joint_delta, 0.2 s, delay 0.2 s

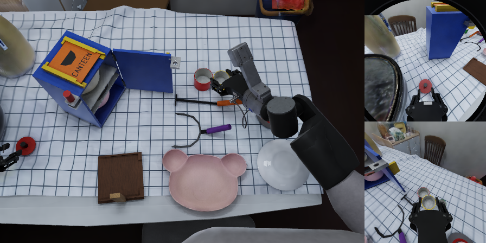R joints 21 25 -37 -93 35 40 -7, 549 -47 108, 71 41 -57, 50 -87 0, 47. L joints 27 65 -9 -64 -40 -1 -52, 356 550 52, 62 -36 -70, -50 -86 0, 37. Camera 116 73 856, 37 -1 -93, -1 -100 0

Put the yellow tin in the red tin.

R486467503494473512490494 L500500500500500500500499
